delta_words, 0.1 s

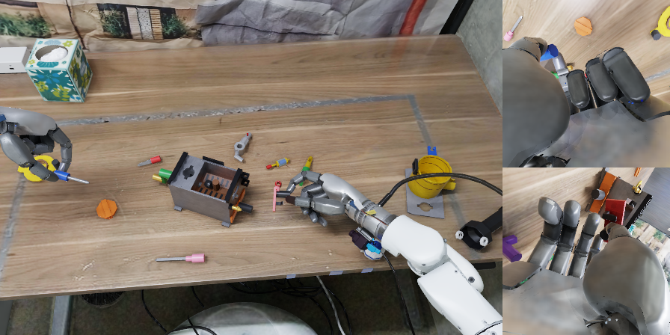R 80 779 440, -98 -8 17, 12 39 91, 12, tips -75 152 231, -75 175 228, -92 134 186, -105 129 162, -107 127 139. L -362 667 419, 15 88 -45, 14 43 89, 12, tips -67 150 216, -67 174 217, -36 153 135, -15 153 131, 1 157 123. Camera 876, 0 84 55, 100 0 0

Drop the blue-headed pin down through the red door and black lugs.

R left 16 down 4 near 4 tipnear 6 cw 6 tipleft 4 close 12i500500500r500500500 L right 0 tipaway 0 close 12m500500500l500500500
